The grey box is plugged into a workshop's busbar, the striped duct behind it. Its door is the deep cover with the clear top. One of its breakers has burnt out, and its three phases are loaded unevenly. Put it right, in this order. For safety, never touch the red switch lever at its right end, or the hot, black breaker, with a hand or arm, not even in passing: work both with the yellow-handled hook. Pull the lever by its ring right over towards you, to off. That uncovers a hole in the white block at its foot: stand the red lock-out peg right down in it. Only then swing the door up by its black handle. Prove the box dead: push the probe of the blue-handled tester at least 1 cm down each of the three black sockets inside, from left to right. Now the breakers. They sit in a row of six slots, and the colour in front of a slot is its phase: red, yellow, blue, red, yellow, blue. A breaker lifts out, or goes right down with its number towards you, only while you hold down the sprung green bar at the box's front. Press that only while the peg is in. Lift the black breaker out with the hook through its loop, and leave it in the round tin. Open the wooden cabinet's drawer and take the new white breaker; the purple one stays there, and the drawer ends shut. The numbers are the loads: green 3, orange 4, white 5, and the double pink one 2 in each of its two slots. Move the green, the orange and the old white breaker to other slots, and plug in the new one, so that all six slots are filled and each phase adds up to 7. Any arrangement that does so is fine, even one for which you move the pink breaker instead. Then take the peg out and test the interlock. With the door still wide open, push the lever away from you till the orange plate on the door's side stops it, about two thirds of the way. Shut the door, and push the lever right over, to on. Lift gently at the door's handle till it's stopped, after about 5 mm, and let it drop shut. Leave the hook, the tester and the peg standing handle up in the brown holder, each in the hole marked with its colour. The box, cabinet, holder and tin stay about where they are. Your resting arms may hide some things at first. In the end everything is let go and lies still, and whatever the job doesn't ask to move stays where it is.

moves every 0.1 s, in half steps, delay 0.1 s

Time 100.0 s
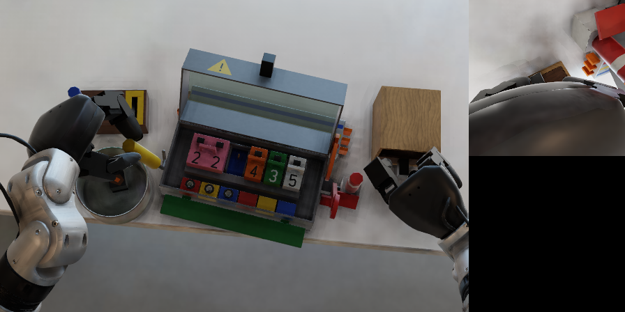C573 R561749320484578561411461526036e571701258 L473706313575566497501503600015e438699259

R502508500498500498465 L566510522498534498490
R502504498498500498465 L551518515498526500490
R500502498498498498478 L528520506498516500490
R500502498500498500487 L518518503500508498490
R499502490500498500487 L510508501
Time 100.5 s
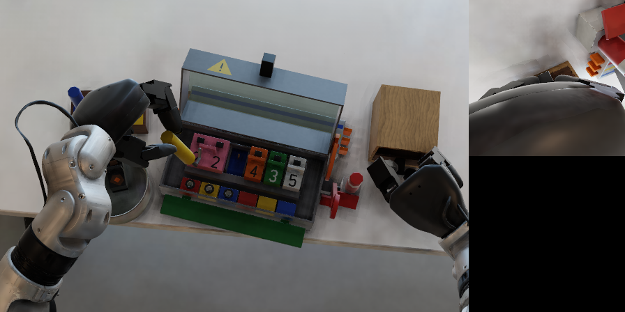C573 R561750320485578561411462527016e570702259 L483710317573566483519504598015e442699265

R499502480500500500487 L508500501
R495502458 L506496502
R494502444 L506496502
R493500460 L508494499
R494500464 L508494499
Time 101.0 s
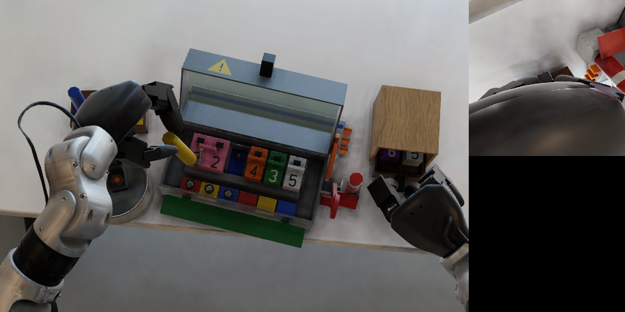C573 R561750313484578561411461526016e575700253 L483711317573566482520504598015e443700265

R496502462 L506494500
R495500458 L504494500
R498500472 L504496500
R498500476 L504498500
R499500478
